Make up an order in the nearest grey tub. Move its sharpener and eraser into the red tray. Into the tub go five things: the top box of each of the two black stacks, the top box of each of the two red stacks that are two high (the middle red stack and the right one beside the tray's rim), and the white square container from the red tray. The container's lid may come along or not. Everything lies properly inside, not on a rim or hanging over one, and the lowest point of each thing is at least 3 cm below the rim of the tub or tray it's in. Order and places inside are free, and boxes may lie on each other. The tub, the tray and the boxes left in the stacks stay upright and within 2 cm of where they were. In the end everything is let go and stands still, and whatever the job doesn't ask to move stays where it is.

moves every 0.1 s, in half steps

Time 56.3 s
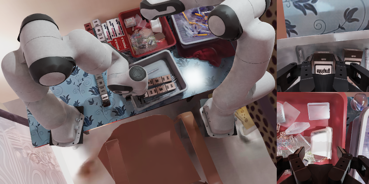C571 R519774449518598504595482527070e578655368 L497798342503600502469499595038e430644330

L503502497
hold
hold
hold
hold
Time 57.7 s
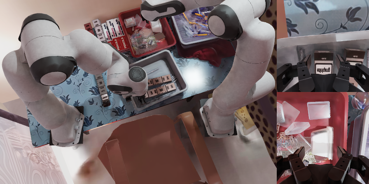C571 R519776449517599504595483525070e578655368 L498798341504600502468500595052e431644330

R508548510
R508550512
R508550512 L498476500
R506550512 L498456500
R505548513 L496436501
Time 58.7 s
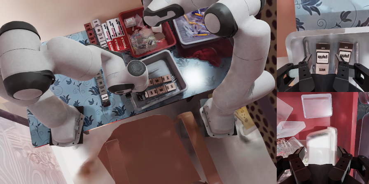C571 R521787449516599503595483525070e576659373 L498782342505600502465500594045e418638318

R499510512 L462438551498476502494
R499510512 L458456566498464502500
R498510510500498498460 L453478580496458501500
R498508510500500500460 L452490584493452503500
R496506509500500500460 L467498556493462503500
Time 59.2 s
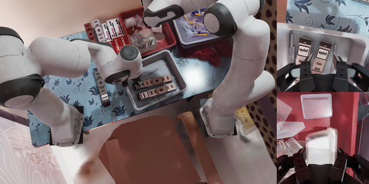C571 R522788449517598504595482525055e576660373 L491776357505600504445500583042e411637313

R496502507500500500460 L471498555494462501500
R497502505500500500460 L473498555494458501500
R498502502498500500460 L480500543494466501500
R500502500498500500460 L478500552492462500500
L478500563492458500500
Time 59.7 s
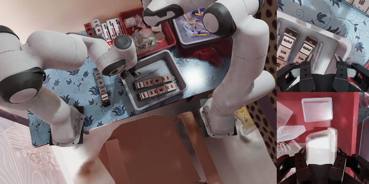C571 R521788451517598505595483525053e576660374 L485775368505600504427501568042e411637315

R503500497 L487500550492466500500
R503500497 L487500559492464500500
R503500497 L487502567492458500500
R503500497 L494504552492466500500
R503500497 L490506561492464500500
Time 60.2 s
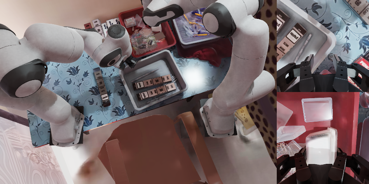C571 R521788451517598505595483525053e576660374 L480775380506600505413503549042e411637318

R503500497 L486506571492460500500
R503500497 L491506557492468500500
R503500497 L487506567491464502500
R501500496 L486508573491460502500
R501500496 L491508559491468502500
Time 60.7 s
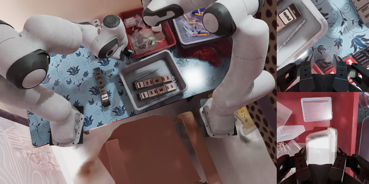C571 R521788451517598504595482525053e576660374 L475774392507600505404505527042e411638323

L487508567491466502500
L483508574491460502500
L489508559491468502500
L484508568491464502500
L483508574491460502500
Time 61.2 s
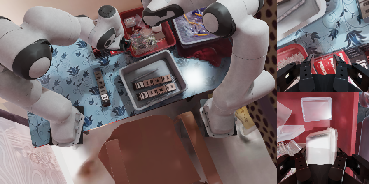C571 R521788451517598504595482525053e576660374 L470774404507600505400507504042e412639329

L488508561491468502500
L486510571491466502500
L486512571492462500500
L488512561491468502500
L491522555491470502500
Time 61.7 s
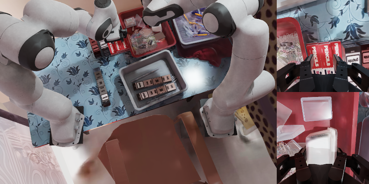C571 R521788451517598504595482525053e576660374 L466774415508600505402508481042e412640335

L495528548491474502500
L498534543491476502500
L500530535493482503500
L504532528493490503500
L508532520496494501500
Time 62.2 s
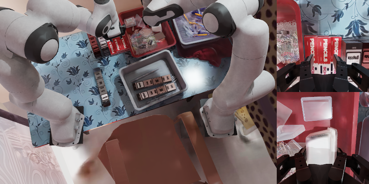C571 R521788450517598504595482525053e576660374 L464778421507600504405508470042e413642341

L511532517
L511532517
L510532519
L508532518
L508528518
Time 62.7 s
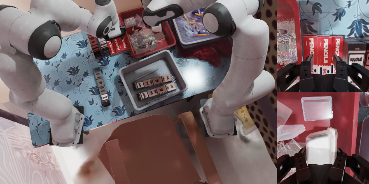C571 R521788450517598504595482525053e576660374 L464782421507600504405508469042e414644344

L509522516
L509516514
L509512514
L509512512
L508512510
